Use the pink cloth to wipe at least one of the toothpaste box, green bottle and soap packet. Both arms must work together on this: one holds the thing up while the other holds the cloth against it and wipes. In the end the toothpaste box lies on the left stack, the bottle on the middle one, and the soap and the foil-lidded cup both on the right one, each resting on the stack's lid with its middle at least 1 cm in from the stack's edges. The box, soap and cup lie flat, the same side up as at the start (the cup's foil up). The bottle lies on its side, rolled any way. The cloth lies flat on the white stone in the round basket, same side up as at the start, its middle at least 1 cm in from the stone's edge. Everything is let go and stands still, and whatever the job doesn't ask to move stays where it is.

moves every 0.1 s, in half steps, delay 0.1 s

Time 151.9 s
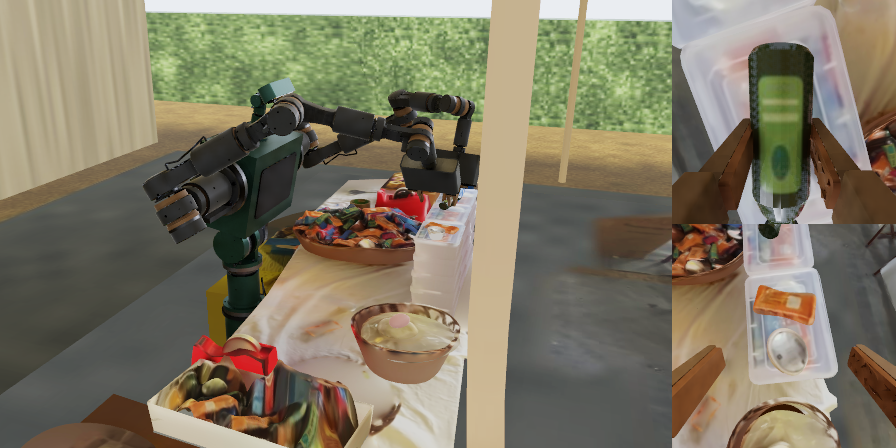C520 R567639672523582553592500460067e473570628 L585659722482595475418500557025e554597803

hold
hold
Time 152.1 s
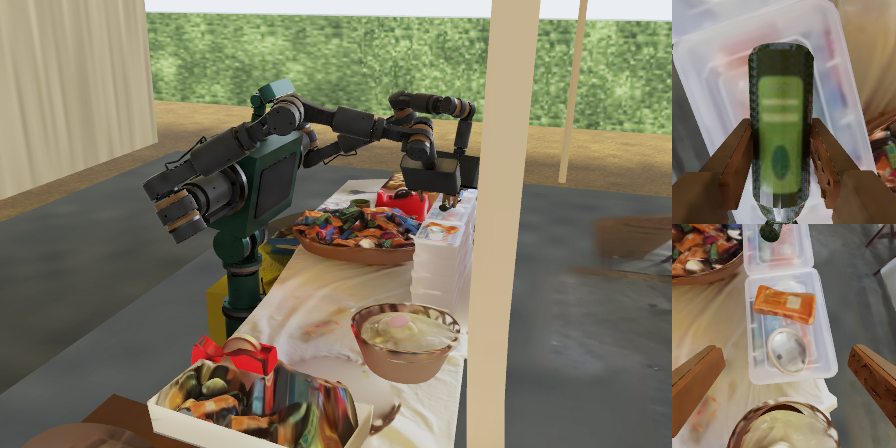C520 R567639672523582553592500460067e473570628 L585659722482595475418499557025e555598802

hold
L497508499
L496516499
L496518499
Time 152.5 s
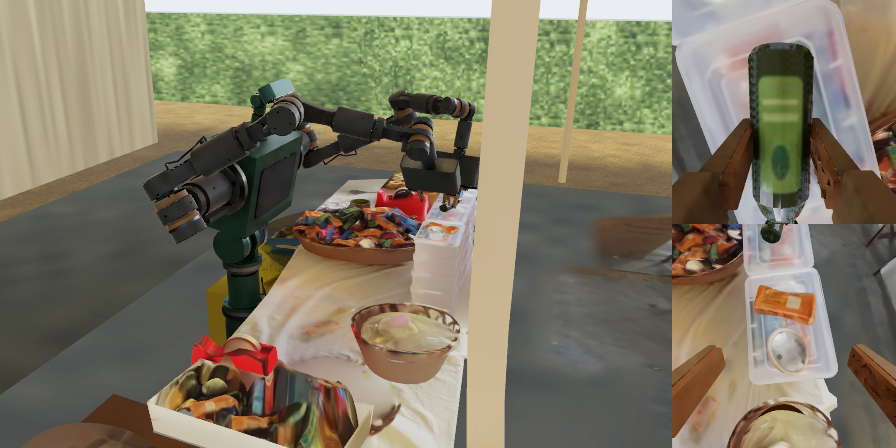C520 R567639672523582553592500460067e473570628 L585660721483595475418500557025e555598803

L496520499
L498512501500500500520
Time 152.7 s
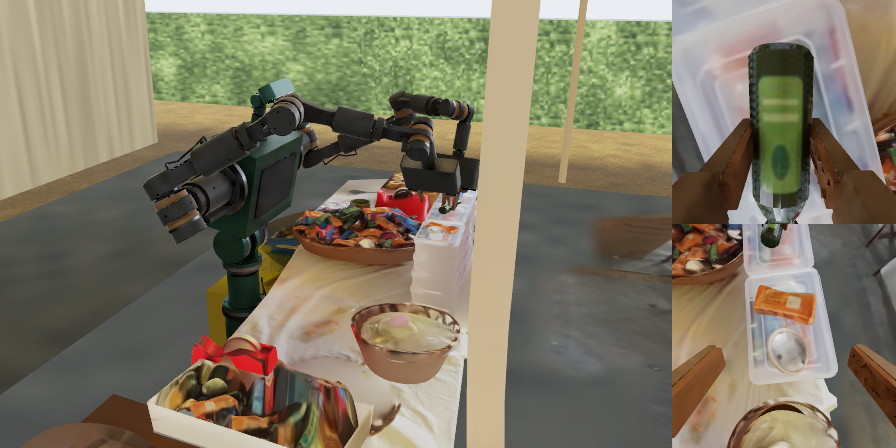C520 R567639672523582553592500460067e473570628 L584662721483595475418500558025e555598803

L498504501500500500520
L500500500500500500514
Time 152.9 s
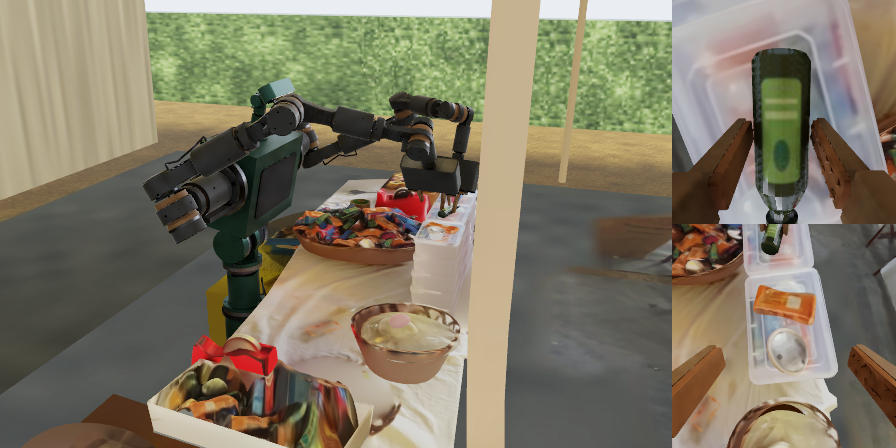C520 R567639672523582553592500460067e473570628 L584663721482595475418500558037e555599803

hold
hold
